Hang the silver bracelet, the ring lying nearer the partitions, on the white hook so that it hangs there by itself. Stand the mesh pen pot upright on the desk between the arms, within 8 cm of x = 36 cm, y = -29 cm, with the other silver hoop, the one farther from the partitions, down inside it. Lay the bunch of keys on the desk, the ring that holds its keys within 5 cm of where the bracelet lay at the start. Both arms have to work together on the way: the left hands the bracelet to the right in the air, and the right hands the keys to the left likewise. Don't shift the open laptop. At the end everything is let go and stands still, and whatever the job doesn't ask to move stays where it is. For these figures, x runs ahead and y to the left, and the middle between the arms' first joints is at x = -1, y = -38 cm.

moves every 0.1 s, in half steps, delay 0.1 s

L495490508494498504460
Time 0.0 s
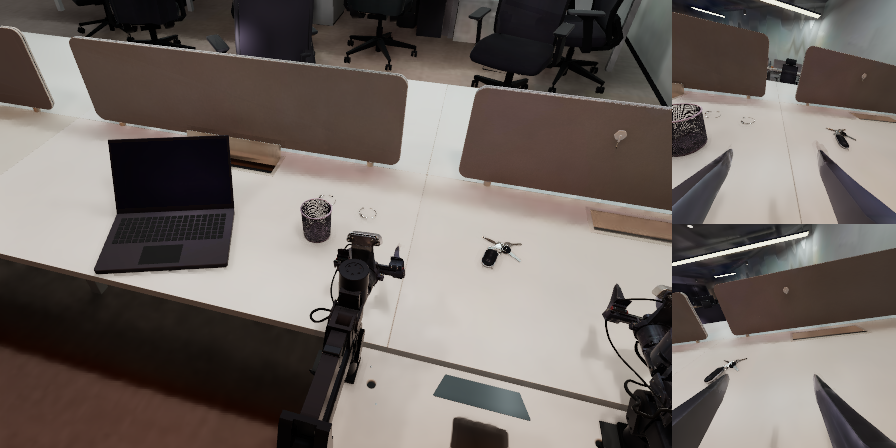C542 R660697407520502598596518480088 L524700446539505592591483463089

L490482519489496507460
L487466531487496509460
L487458541485496511470
L486456551485496513483
L485462557483496513494
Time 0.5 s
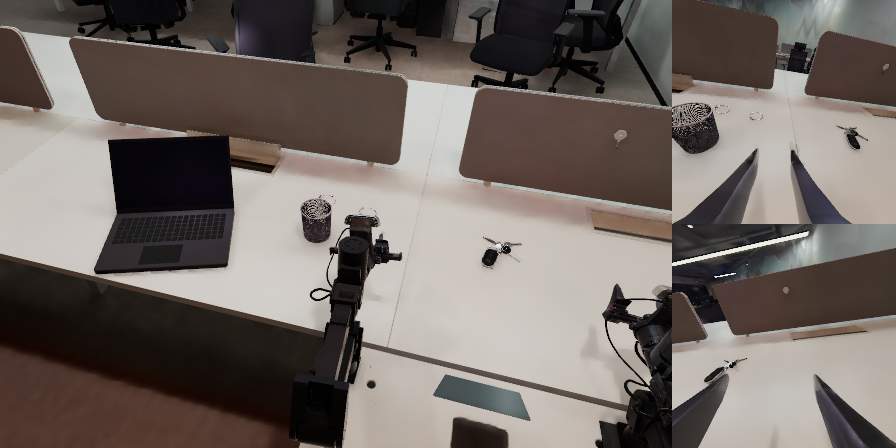C542 R660697407520502598596518480088 L520695454532522592594485471028

L485474561481496514500
L485478561481496514500
L483482564483498511500
L481486564483498511500
L481492564483498509500
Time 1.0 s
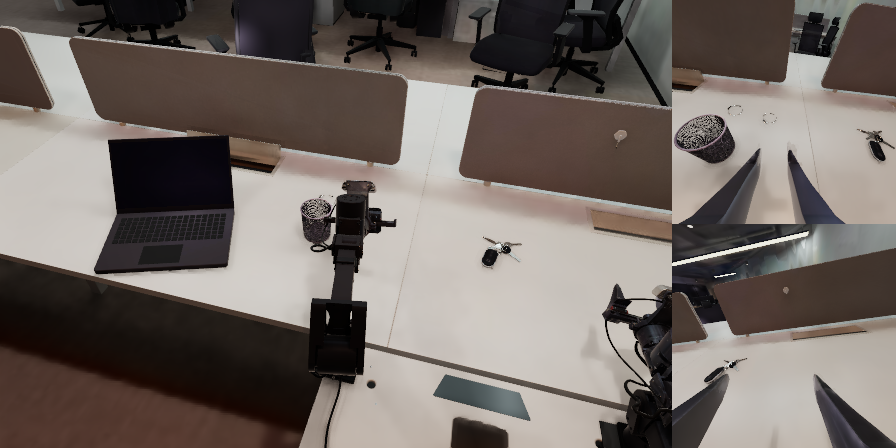C542 R660697407520502598596518480088 L516691470525540588597490478027

L481494564483498509500
L479500562483498509500
L477502562483498509500
L475508560483498507500
L473512560483498507500
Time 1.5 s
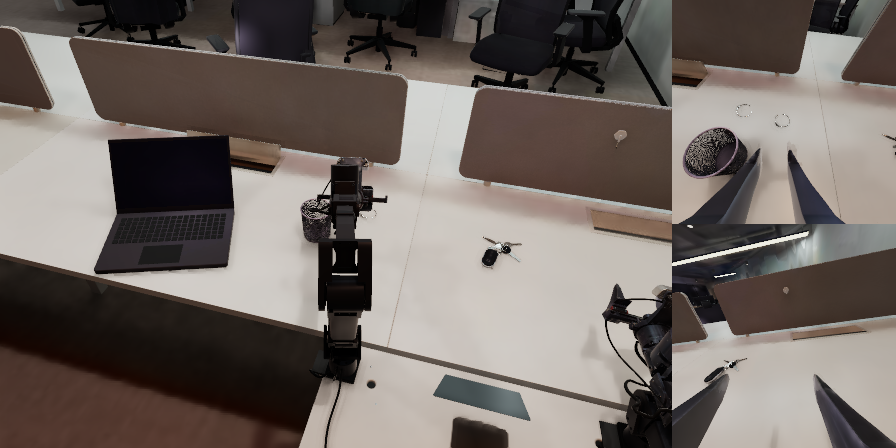C542 R660697407520502598596518480088 L510692486519555581598494482027

L473516558483498507500
L473518556483498507500
L471522557485498507500
L470524555485498507500
L470528553484498505500
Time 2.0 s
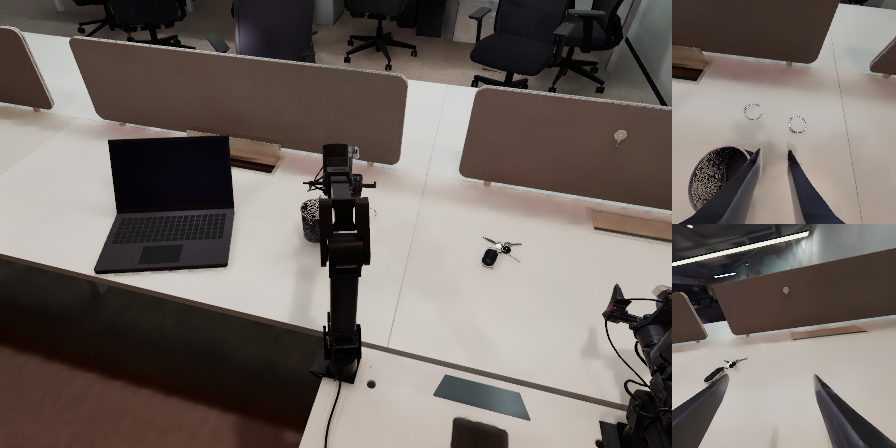C542 R660697407520502598596518480088 L503699501514567573599496485027

L468530549484498505500
L468534547484496505500
L468534545484498505500
L467536543484498505500
L465540541484498505500
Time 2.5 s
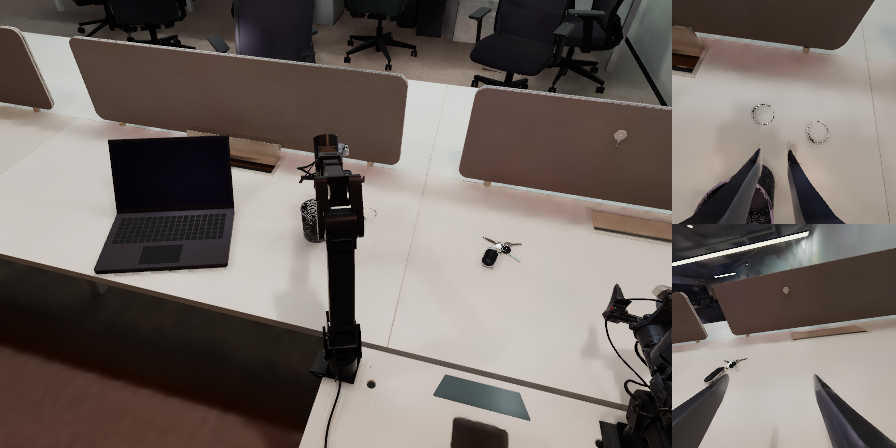C542 R660697407520502598596518480088 L496708513509577563599498488027

L465544537484498503500
L465544535484498503500
L477524518490500503500
L483522513492500503500
L482520520492500501500
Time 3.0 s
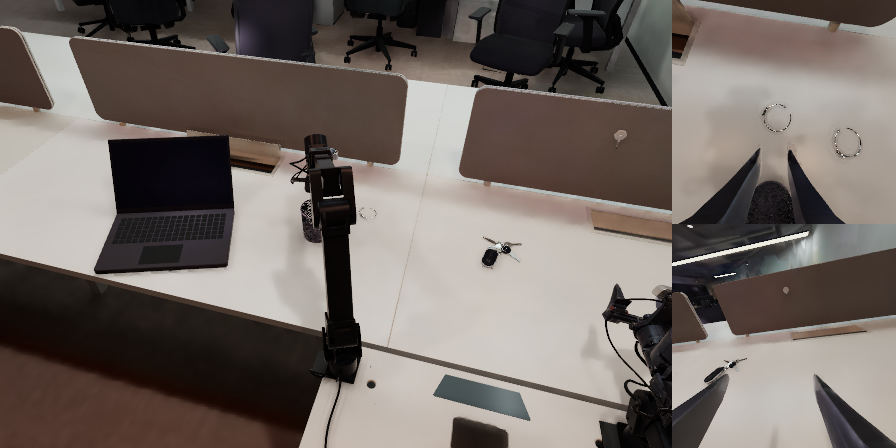C542 R660697407520502598596518480088 L490718521507583555599499489027

L478526520492498501500
L485516507494500500500
L490510505496500502500
L491508509
L489510507496500500500
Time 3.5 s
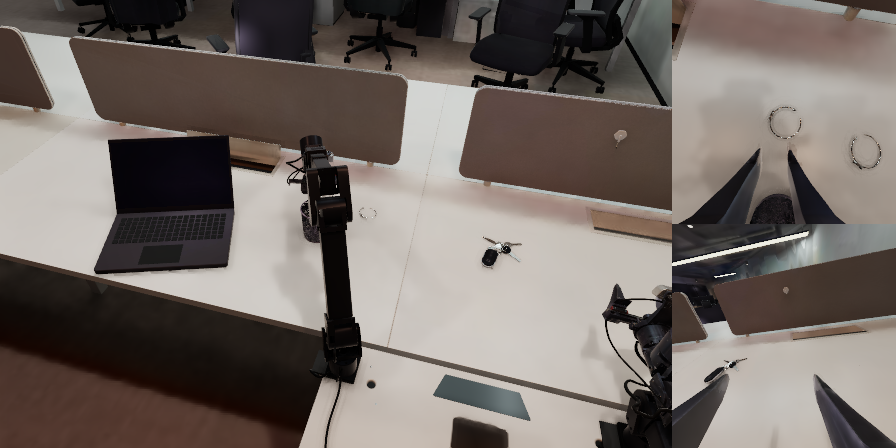C542 R660697407520502598596518480088 L486724524506586551600499490027

L489508507
L490506505496500500500
L494506504
L494506504496500500500
L492504505
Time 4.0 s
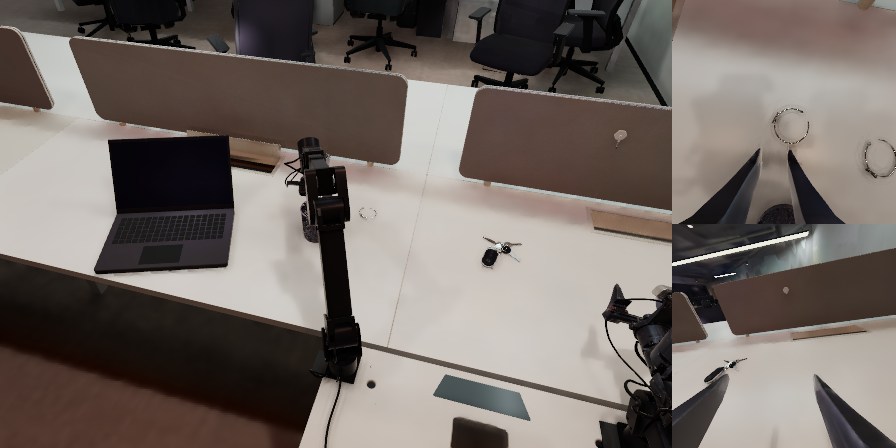C542 R660697407520502598596518480088 L484727525506587548600499491027

L494500500
L496496500
L498494500
L498494500
L498494498
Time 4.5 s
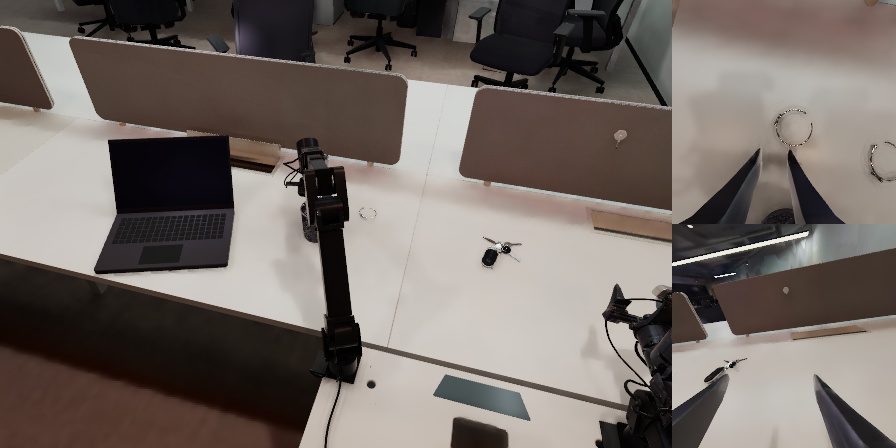C542 R660697407520502598596518480088 L484728526506588548600499491027

L500494498
L500494498
L498494498
L498494500
L498494498
L500494498
L500494498
L498494498
L500498502494488500500
L502502506490476499500
L504506504486468499500
L506506501486466497500
L502506502486464497500
L502506502486464497500
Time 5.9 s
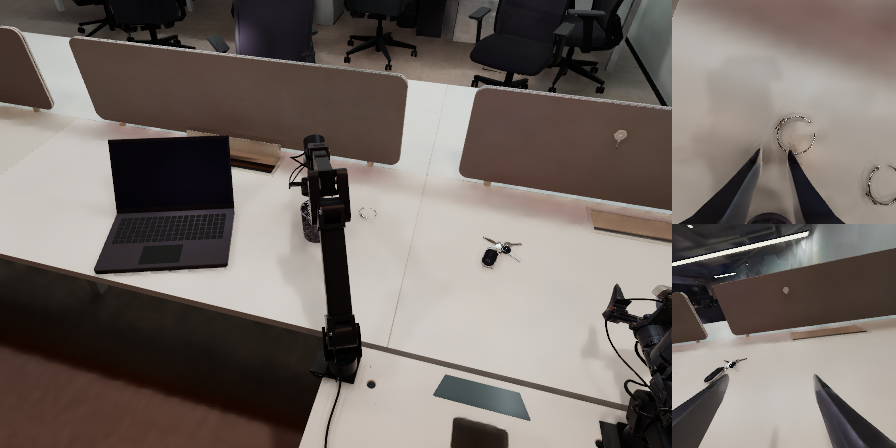C542 R660697407520502598596518480088 L484730528496591540599499512027

L502508500484464497500
L502508498484464499500
L502518496488476499500
L498528494494488499500
L498524496
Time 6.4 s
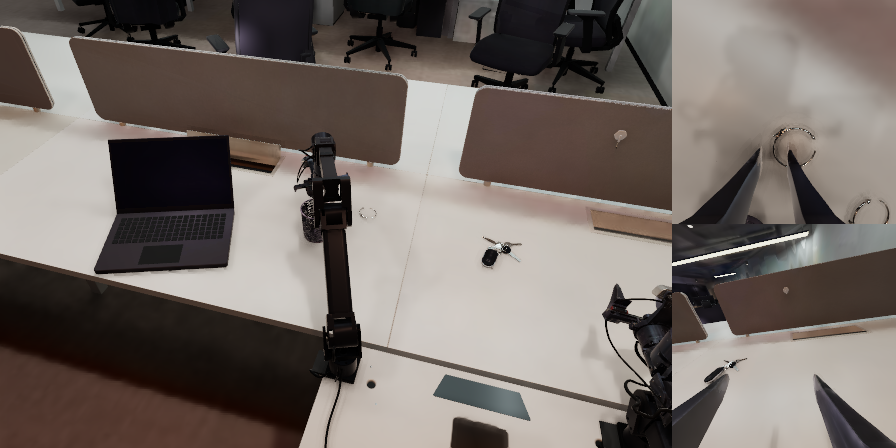C542 R660697407520502598596518480088 L485735529490595530595500532027

L494516502
L496506504
L496506502
L498506498500500500473
L498506496498500500473
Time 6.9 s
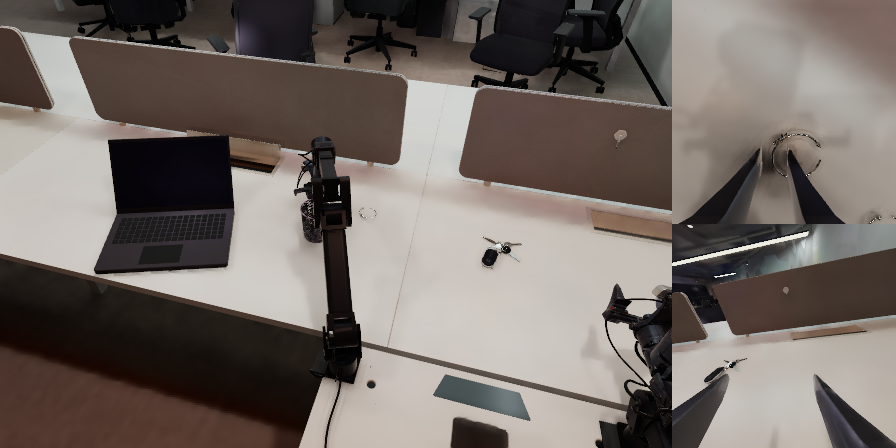C542 R660697407520502598596518480088 L484736530488594531594501533014

L504506496498500498487
L510506495
L508506495
L508506495
L510494495500502498499
L508482495504502498499
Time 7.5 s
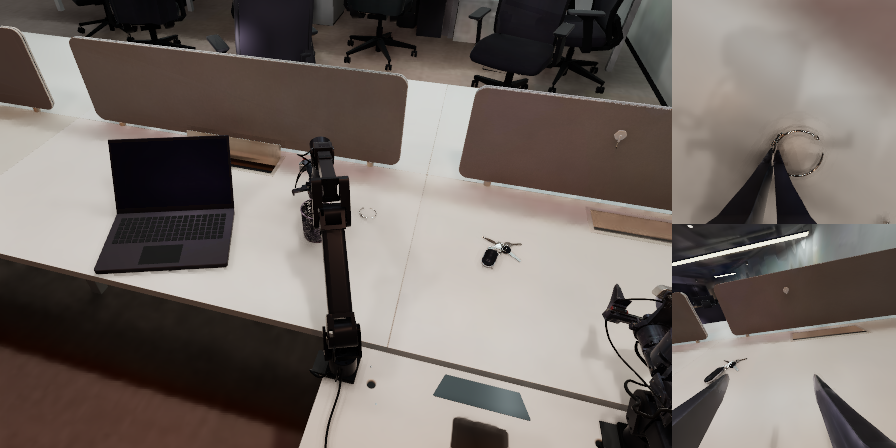C542 R660697407520502598596518480088 L483736530487594532594501534002

L508462495510502499499
L508440497514502499499
L504424506520500500499
L503424508522500500499
L502452504514500501499
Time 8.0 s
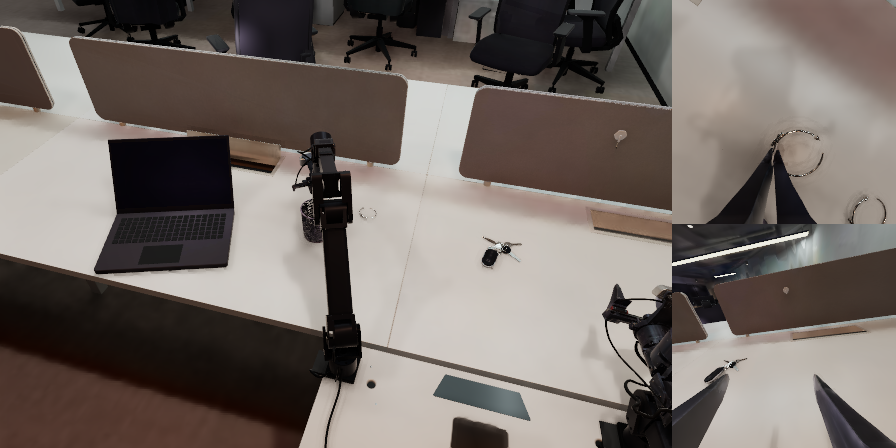C542 R660697407520502598596518480088 L484727529487591540594498534002

L502474502506500500499
L502486500
L502488500
L502488500
L502490500
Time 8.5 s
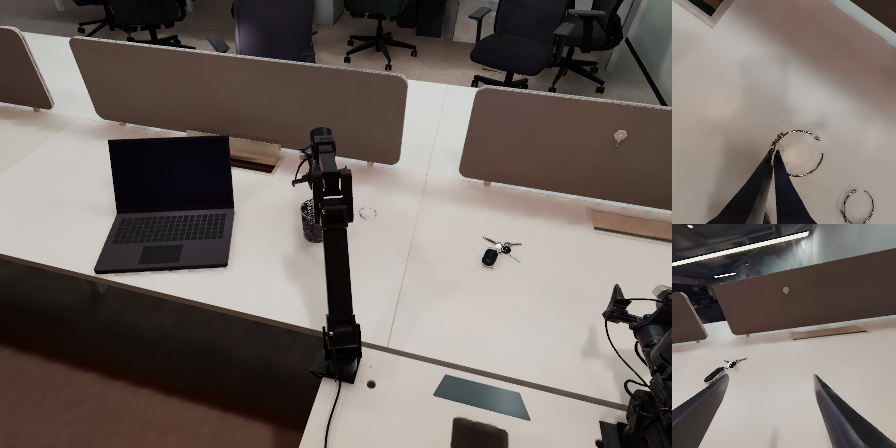C542 R660697407520502598596518480088 L484724530487590542594498533002

L502492498
L502492498
L502492498
L502492498
L502492500
L502492498
L502492500
L502492500
L502492500
L502492500
R491484509501496490483 L512486495502504496499
R481468516504490480483 L523482488500506494499
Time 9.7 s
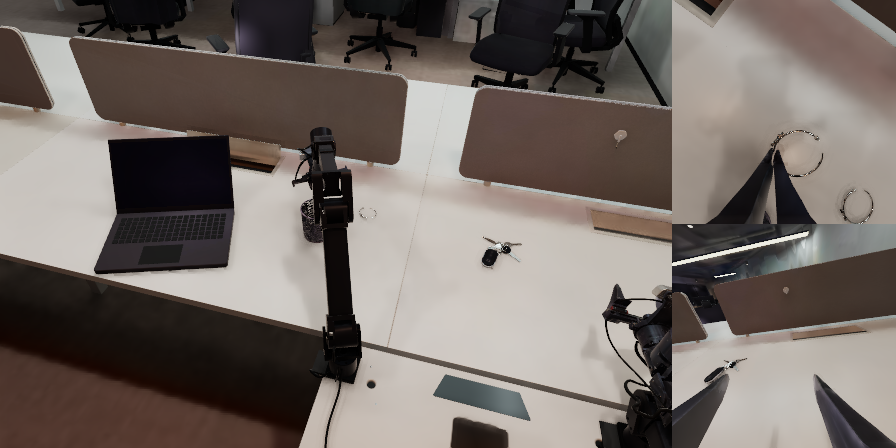C542 R659697408519503598597517481081 L484725529488590542594497533002

R476448528509488469491 L535474483499508490499
R473438538513486465500 L542472478497508488499
R476442546513488467500 L544474474495510486499
R480444550515490469500 L544476472495510486499
R478448554515490469500 L542476472495510486499
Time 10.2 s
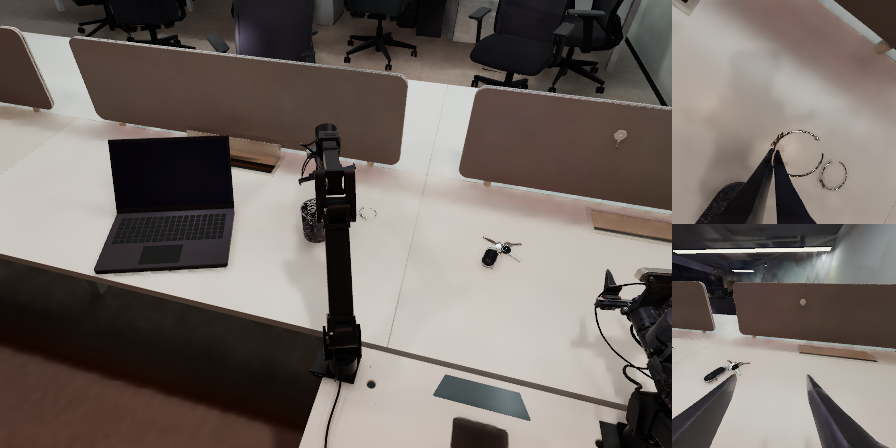C542 R653688417508496600599495491072 L493720525499592540596490527002

R476448554517488468500 L542476474497510486499
R472442552519488466500 L544474474497510484499
R470438551519488464500 L546476474497510484499
R468436547519486462500 L546476472495510486499
R466440545519486462500 L546476472495508486499
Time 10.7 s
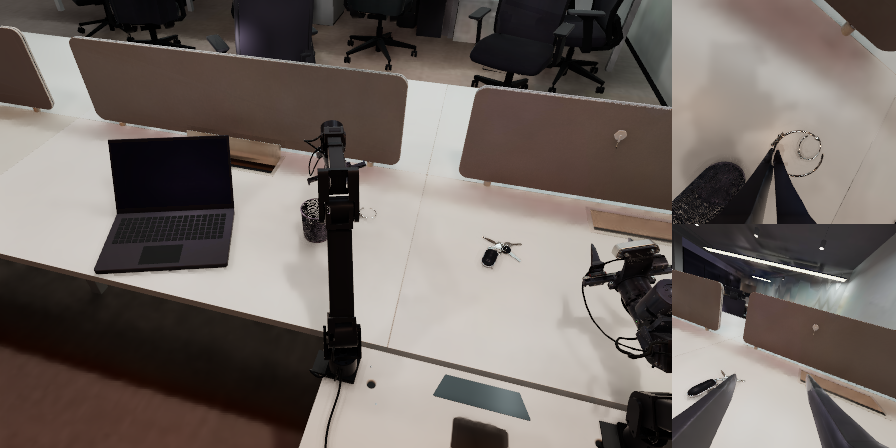C542 R647678431495486599595470500072 L503715520511592537596480521002

R464444545519486460500 L544476472495508484499
R462446545521488460500 L544476472495510484499
R461450543521488460500 L544480472495510484499
R461452541523488460500 L546480470495510484499
R461458541523488460500 L548478470497510484499
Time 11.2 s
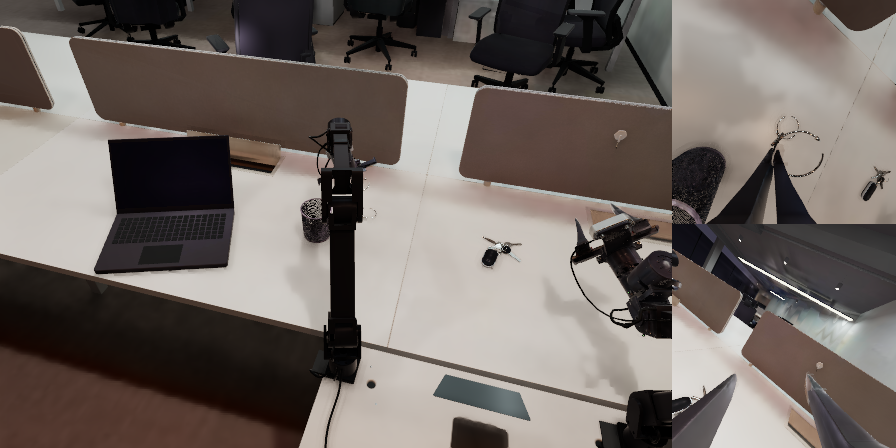C542 R638667442478476595581442504072 L512711514524592532594471515002

R461462539523488460500 L546478472497510484499
R461466539525488462500 L546478472495510484499
R461470537525488462500 L546478472495510484499
R461474535525490462500 L546478470495510484499
R461476535527490462500 L548478470497510484499
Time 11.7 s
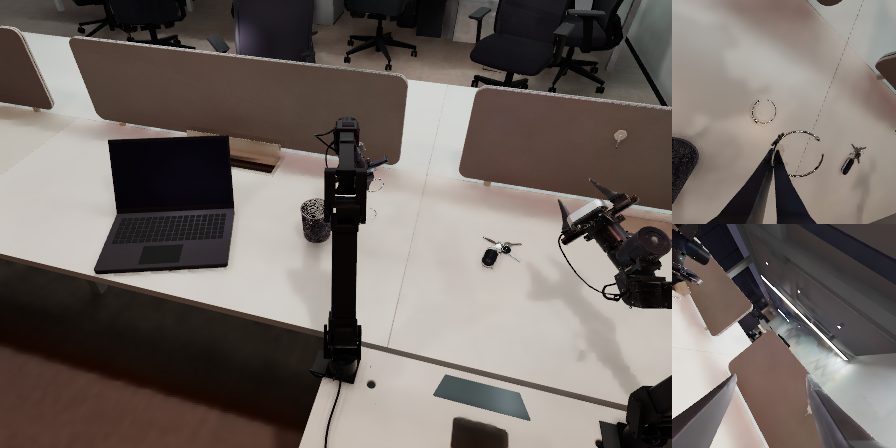C542 R629660453460470587560420500072 L522707508535590527592461509002

R461484535527490464500 L548480470495510484499
R461488533529490463500 L548480470495510484499
R460490531529490465500 L546480470495510482499
R460494529529490465500 L546478470495510482499
R460498527531490465500 L548480470495510482499
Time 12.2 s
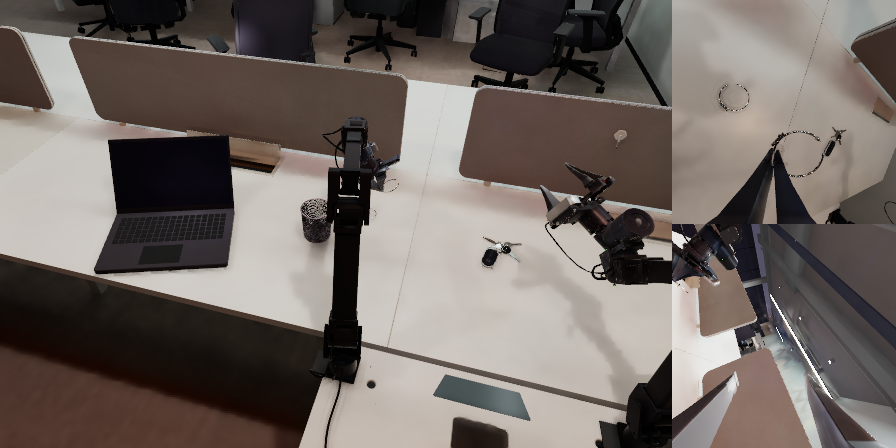C542 R619658462444466575537408486072 L532703503547586521587451505002

R460502527531492467500 L548482468495510484499
R460508525533492467500 L548482470495510484499
R462510523534492469500 L548480470495510482499
R464516521534492469500 L548480468495510482499
R461518519534492469500 L548482468495510482499
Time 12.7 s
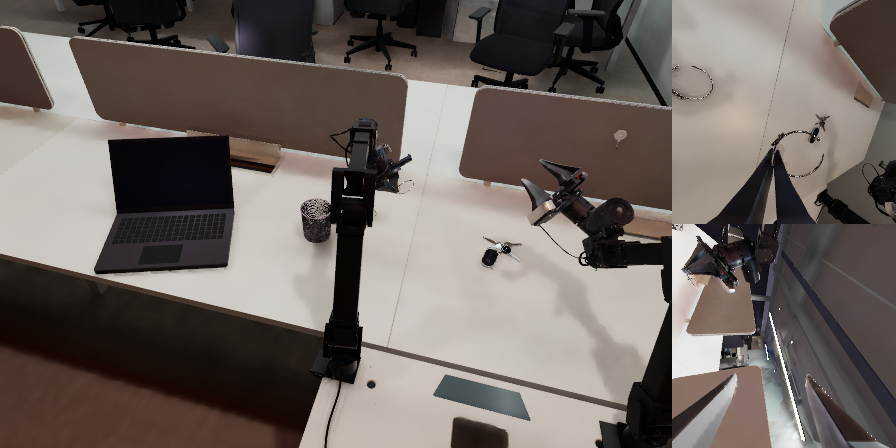C542 R610661469429465561515408465072 L543701496557581514582442501002

R461524519534492471500 L548482470495512482499
R461526517536492471500 L548482472495512482499
R463530515536492473500 L546482470495510482499
R463532513536492473500 L548482468495510482499
R463538513538492475500 L548480470497510482499
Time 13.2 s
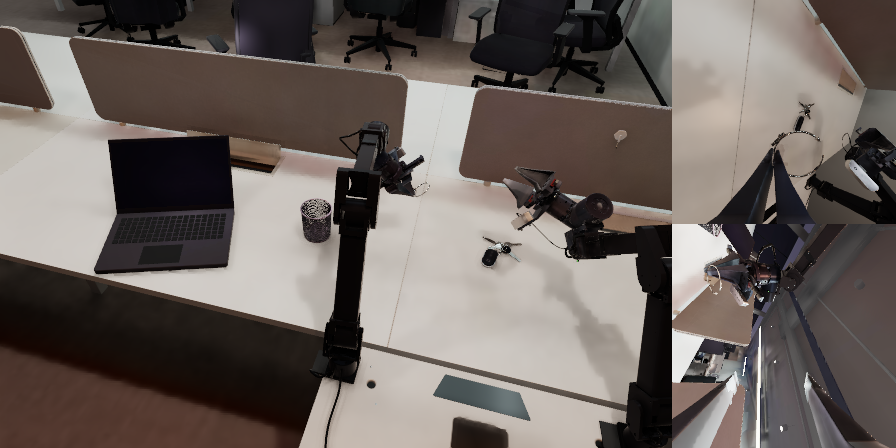C542 R601669473417468546499419442072 L553698490566575506575434498002

R465542511538492475500 L548480472497510482499
R465546509538492475500 L548482472494510480499
R465546509538492475500 L548482472494512480499
R466546507536492479500 L544482472497510482499
R472544504531492481500 L540484475497508484499
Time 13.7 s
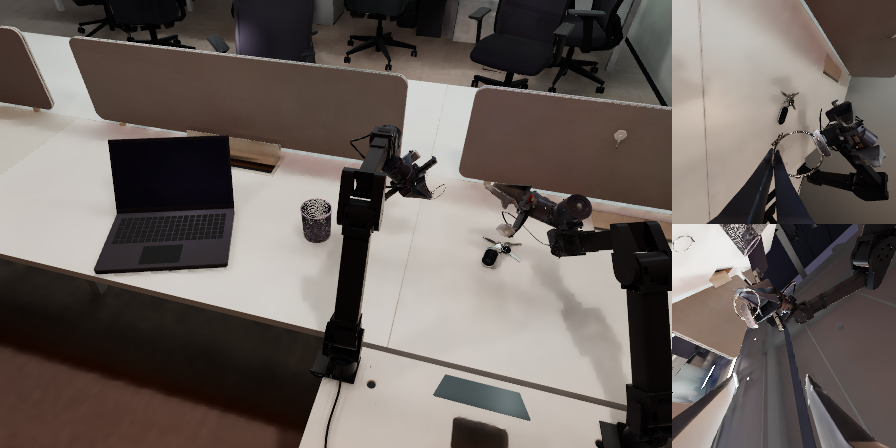C542 R592680476408474531491440421072 L563696484575567498566425495002

R478536504527494486500 L532486479497508486499
R490516503517498493500 L519486488499506490499
R492514501514500495500 L515488491497504492499
R490514501514498495500 L515490489497504492499
R488518503511498493500 L519490488497504490499
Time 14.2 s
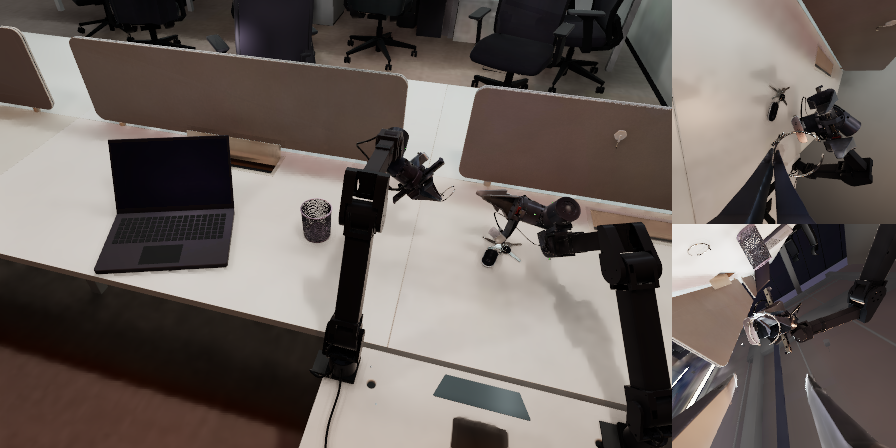C542 R588686477406477524490453413072 L567695482578563494563422494002

R492516503510498495500 L517490489499504492499
R494512502510500495500 L515490491499504492499
R492512503510500495500 L513488491499504492499
R492512503510498495500 L513488489497504492499
R492512503506498496500 L513490489497504492499
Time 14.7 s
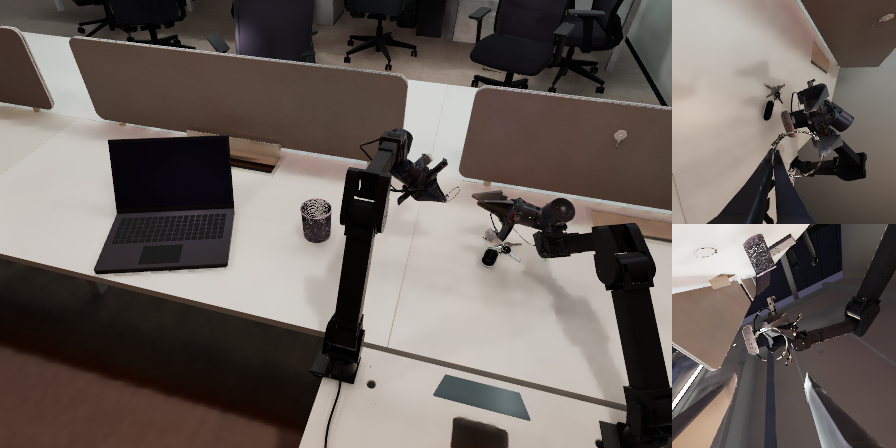C542 R586689477404479520490461409072 L570695480579561493560420494002

R496508502 L509490491500502494499
L506492496
L504490496
L504492496
L504492496
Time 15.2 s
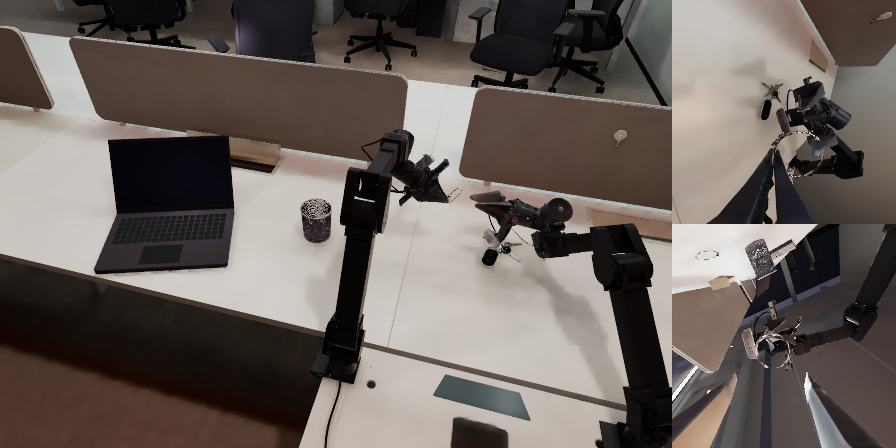C542 R586690477404480519490462408072 L571695480580560492560420494002

L504492496
L504492496
L504490496
L504492496
L502494498
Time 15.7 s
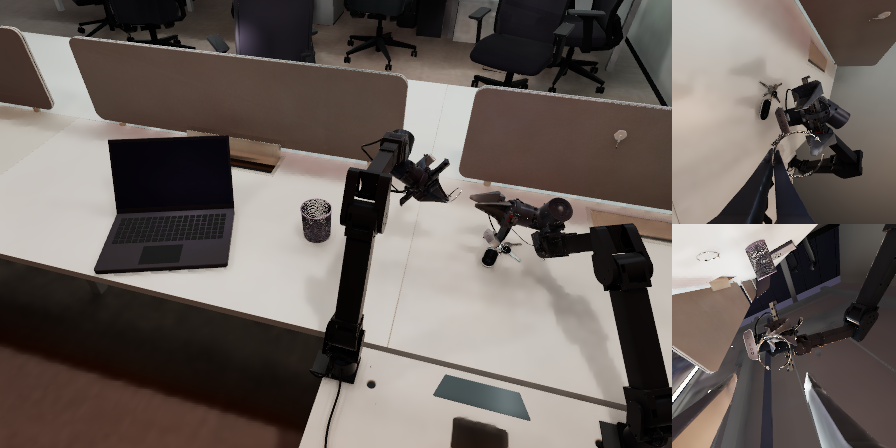C542 R586691477404481519490461408072 L571694479580559492559419493002

L502496498
L502496498
L502496498
L502496498
L502496498
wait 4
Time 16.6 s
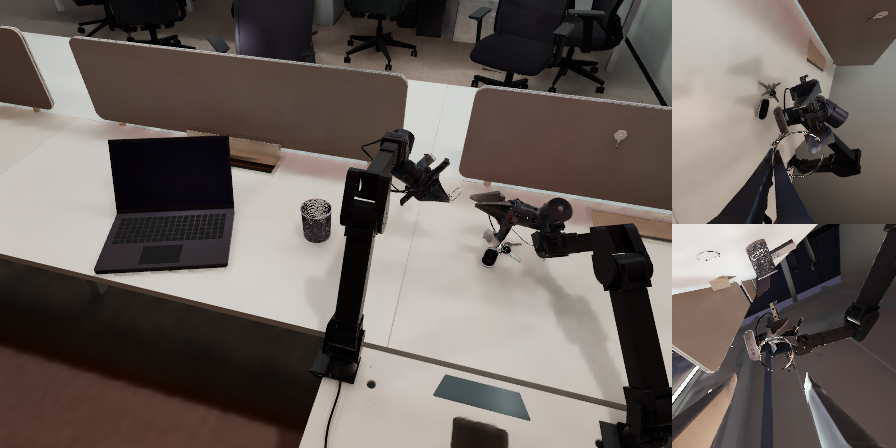C542 R586691477404480519489461408072 L571694479581559492558419493002

R478494506504498506500
R463490509509496509500
R458490505507494509500
R466490505502496506500
R476490504
R480492506
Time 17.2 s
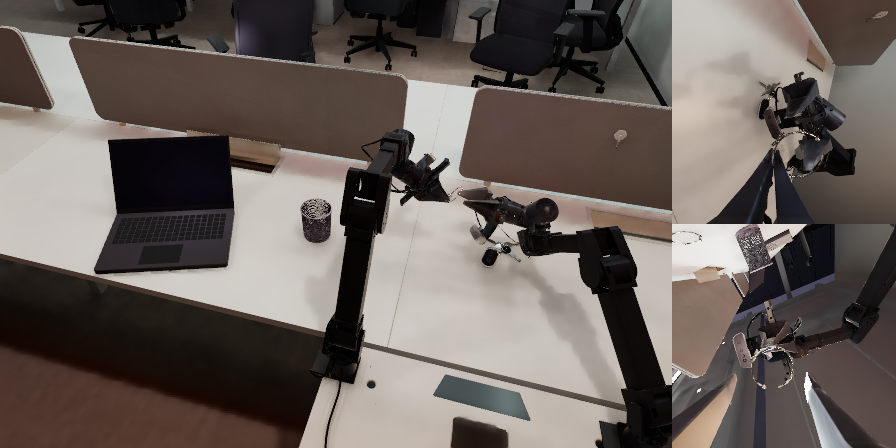C542 R577688479405475515494466406072 L571694479581559492558419493002

R484496505
R488498503
R490500503
R488500505
R486498503
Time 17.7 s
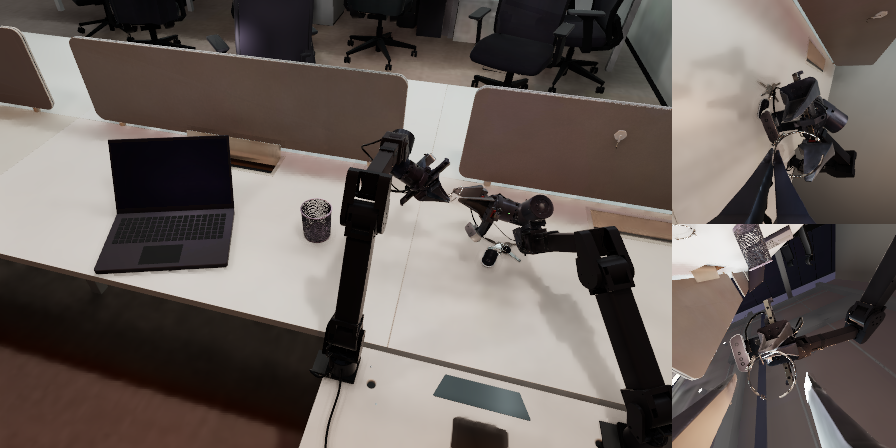C542 R574687479405475516494465406072 L571694479581559492558419493002

R488500503
R492500503
R496500502500502500467
R498500500500502500467
R500500500500500500480
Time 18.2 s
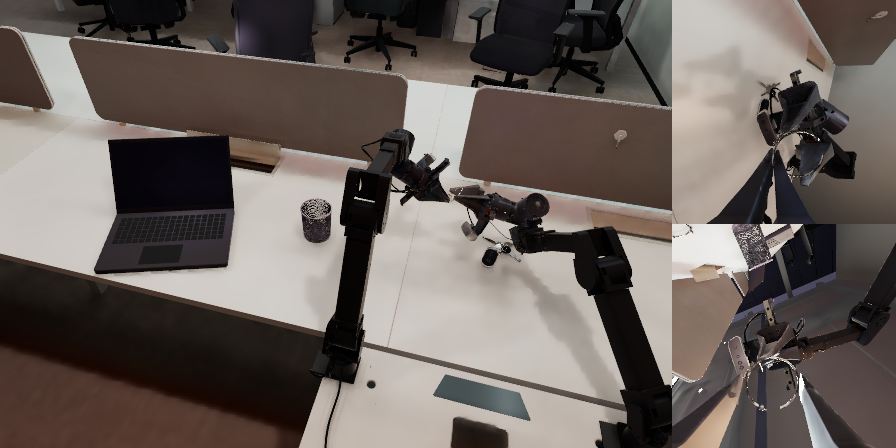C542 R572687480405474516493466406052 L571694479580559492559419494002

R500502500498500498489
R500500500498500498489
R500500500496500498489
hold
hold
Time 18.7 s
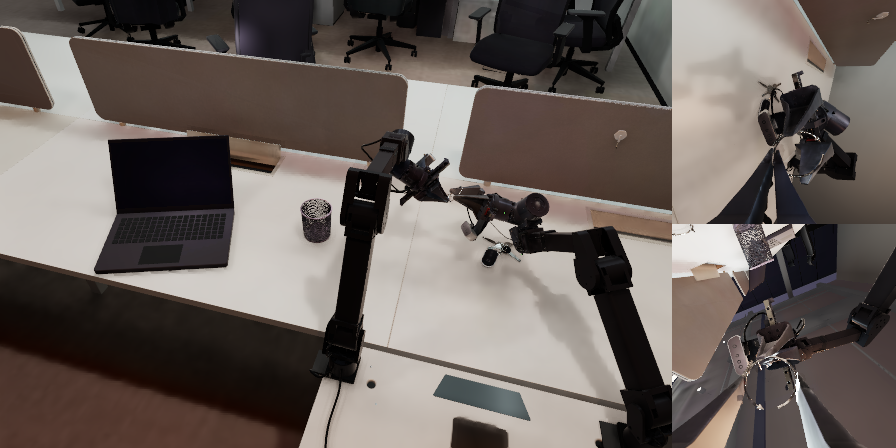C542 R572687480405475516493466406052 L571694479580559492559419494002

hold
hold
hold
hold
hold
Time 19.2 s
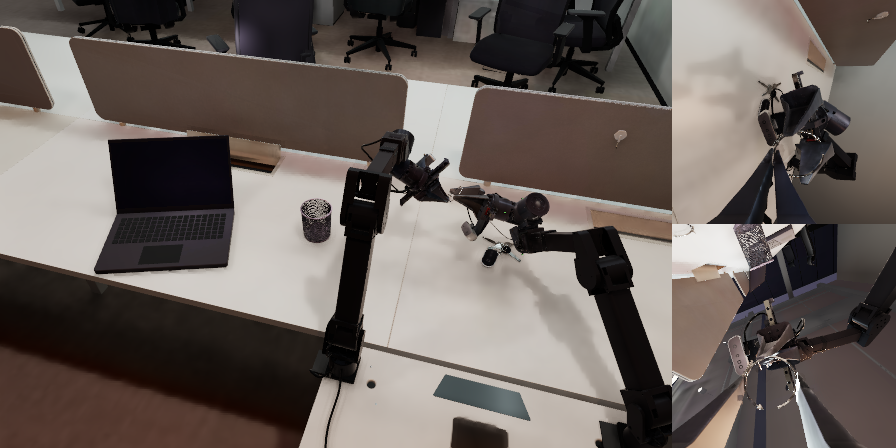C542 R572687480405475517493466406052 L571694479580559492559419494002

L500498500500502498515
L500498500500502498515
L500500500498500500511
L498504502
L498506502
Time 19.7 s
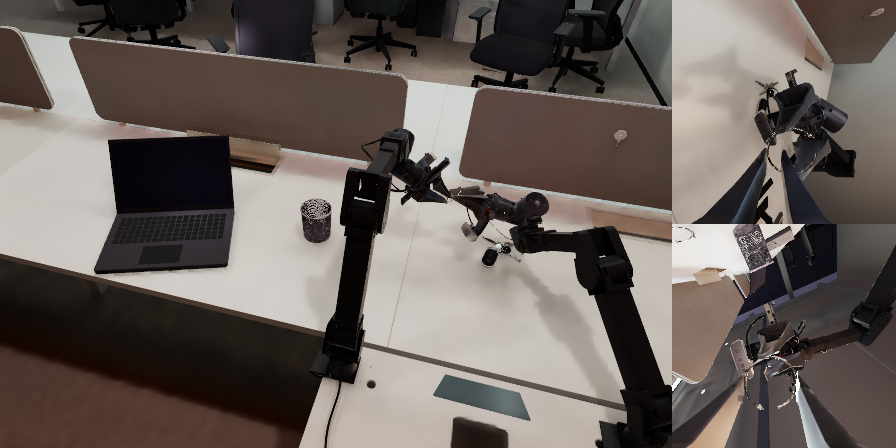C542 R572687480404476517493464407052 L571693479581558491557418492016

L496508502
L496508504
L490502505
L484498505
L466486507
L452476508
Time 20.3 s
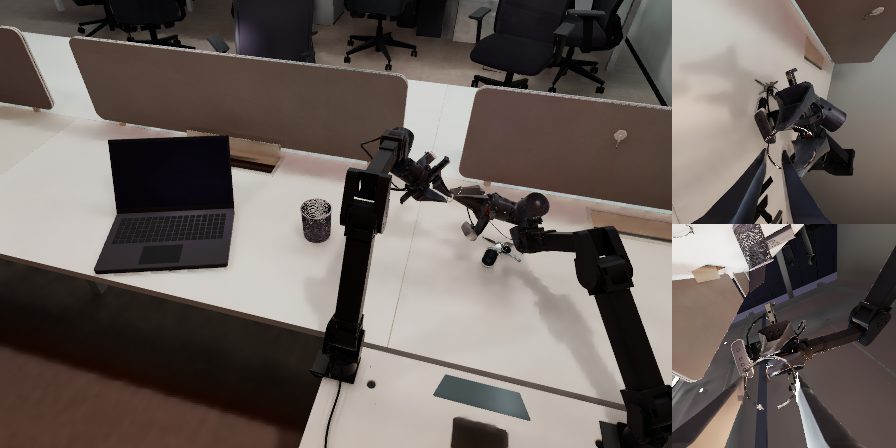C542 R572687480405475517493465407052 L570690479581557491557418492016

R517498511493502507490 L449488512500496506510
R534494521485506513490 L453504512503496510510
R553490534476512520490 L459518515507496513506
R562490543468516525490 L460528521511494517500
R564490545466516527490 L460534523514492521500
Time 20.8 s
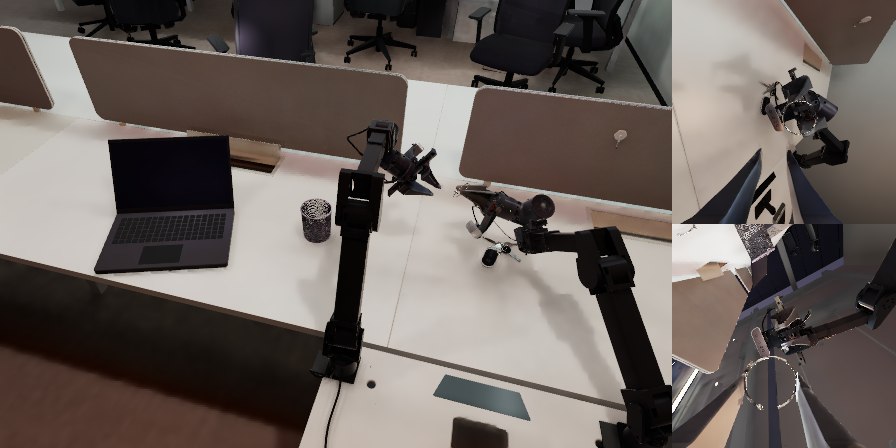C542 R580685485409469526491452412052 L561688481580559494559420489026

R564492543466516527490 L460536527516490521500
R566494541466514527490 L462538527518490521500
R568492541468514529490 L464538529518490521500
R568488541468516531490 L464538529518490523500
R567492539468516531490 L464538529518488523500
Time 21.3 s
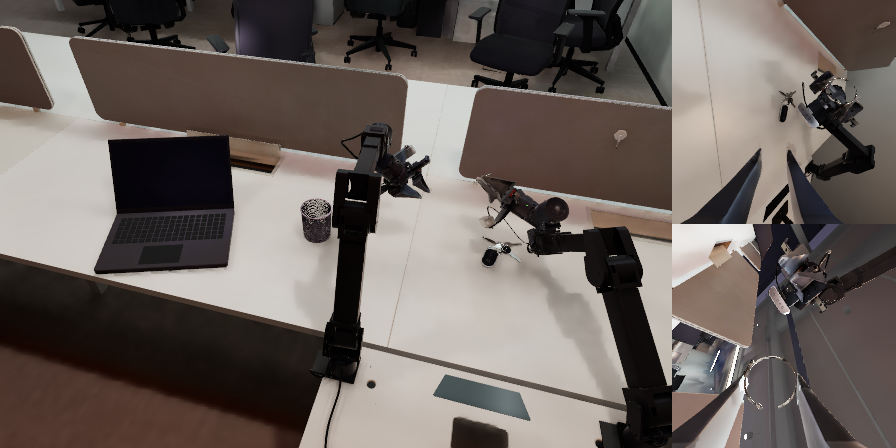C542 R595684495421461547493430429052 L555694485574568505567428482026

R569490536470514531490 L464540529518488521500
R571486536472514530490 L464540531518488521500
R573484534472516530490 L462538531518488521500
R573486532473516532490 L464538531518488523500
R573488530473514532490 L464538531520488522500
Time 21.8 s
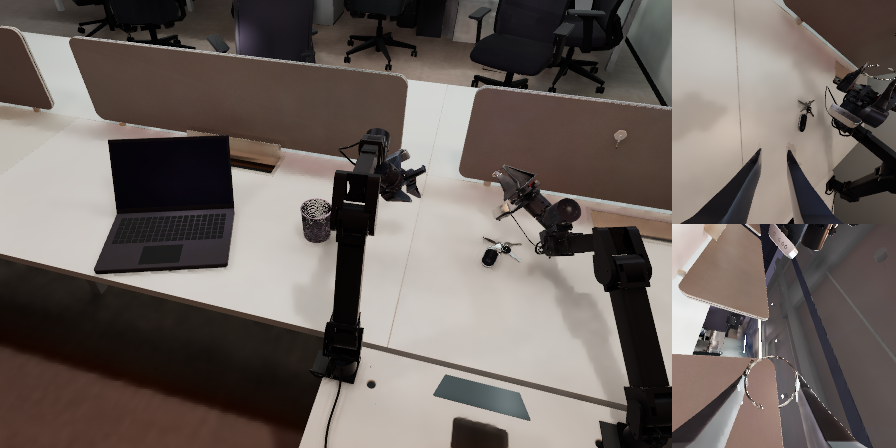C542 R612684503437458565502415447052 L550701489565574517576439477026

R573488528475514532490 L462538531520488520500
R575490528475514532490 L462536531520486520500
R574490526477514534490 L464534531518486521500
R576492524477516534490 L464532531518486521500
R576492520477516534490 L464532531520486520500
